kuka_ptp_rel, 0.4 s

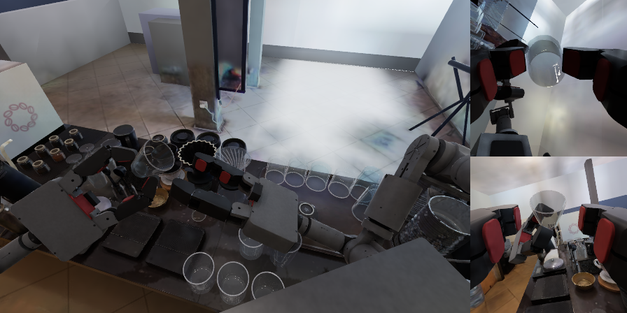R joints -35 58 124 104 81 88 152, 535 -27 292, 57 78 28, 82 -52 -23, 106. L joints -116 -97 66 -64 -94 96 -34, 597 78 299, 22 -91 35, 49 41 77, 34. Torso joints 577. Base. Head -18 42. Camera 133 -18 702, 70 -23 -67, -31 -95 0

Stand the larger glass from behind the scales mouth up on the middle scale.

R: PTP_REL {A1 0.64, A2 1.68, A3 2.02, A4 0.04, A5 2.34, A6 -2.09, A7 -0.34}
R: GRIP(105.9)
L: PTP_REL {A1 -0.02, A2 0.01, A3 0.00, A4 0.01, A5 -0.05, A6 0.00, A7 0.00}
L: GRIP(24.2)
SET_base({forward 0.0, left 0.0, turn_left -0.09})
